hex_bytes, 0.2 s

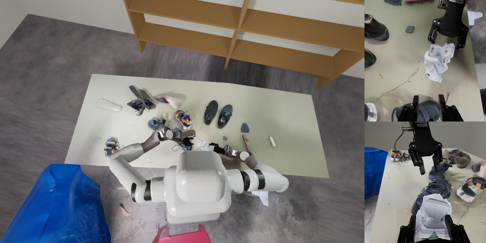R 176 1307 274, -94 20 28, 28 0 96, 50. L 53 1263 315, 68 73 0, 3 -3 -100, 33. Camera 1435, -1 94 35, 100 2 0

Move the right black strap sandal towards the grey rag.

7D67FA68F7CF732806DC47817877E88E379E6F7868
